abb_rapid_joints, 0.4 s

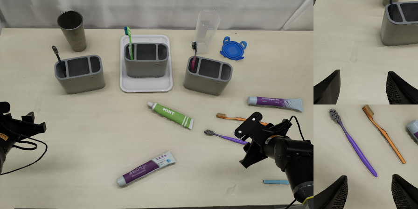R joints -6 65 -34 -1 39 -48, 243 -319 154, 42 -4 -91, 63 -71 32, 50. L joints 7 57 -25 -4 17 4, 269 331 192, 73 9 -68, 11 -99 0, 50. Camera 0 -8 879, 43 -3 -90, 2 -100 5
T_ROB_R: MoveAbsJ [-5.9,64.6,-34.1,-1.1,39.4,-48.0], vmax, fine, tool0;
T_ROB_R: g_MoveTo 50.2;
T_ROB_L: MoveAbsJ [6.6,56.9,-25.2,-3.8,16.7,4.0], vmax, fine, tool0;
T_ROB_L: g_MoveTo 49.8;

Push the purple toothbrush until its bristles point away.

T_ROB_R: MoveAbsJ [-11.7,95.4,-49.0,0.6,45.9,-70.4], vmax, fine, tool0;
T_ROB_R: g_MoveTo 49.9;
T_ROB_L: MoveAbsJ [7.6,57.6,-27.2,-6.5,20.2,7.4], vmax, fine, tool0;
T_ROB_L: g_MoveTo 50.1;
